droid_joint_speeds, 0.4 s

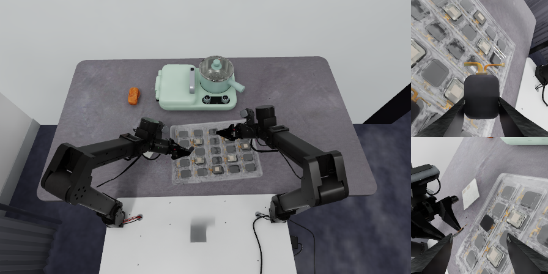R joints 12 82 42 -4 -56 13, 291 -98 149, 21 89 -39, 51 -44 -74, 54. L joints -26 87 38 -2 50 -5, 233 42 101, 1 -87 -50, -64 -39 66, 34. Camera -145 -11 916, 48 -3 -88, -3 -100 2

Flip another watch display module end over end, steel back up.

[0.14, 0.07, -0.31, 1.08, 0.04, 1.13, 0.37, 0.02, 0.06, -0.24, 1.04, 0.07, -1.14, 0.68]
